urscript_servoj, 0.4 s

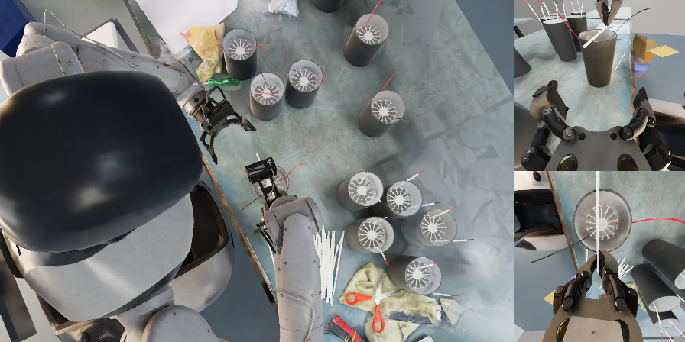R joints -34 -42 22 -122 -29 -17 81, 292 -91 164, 2 26 -96, 100 -7 0, 2. L joints 93 -49 -58 -90 89 -38 35, 266 86 106, 27 -95 -14, -96 -28 0, 120. Camera 205 -158 1266, 7 14 -99, 90 -44 0
servoj([-0.5883, -0.7385, 0.3754, -2.1317, -0.4994, -0.2925, 1.4206]) # right
rq_move(250) # right
servoj([1.6154, -0.8608, -1.0064, -1.5739, 1.5492, -0.6592, 0.6096]) # left
rq_move(1) # left

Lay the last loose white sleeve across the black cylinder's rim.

servoj([-0.5452, -0.7274, 0.3228, -2.1298, -0.4925, -0.2789, 1.3883]) # right
rq_move(227) # right
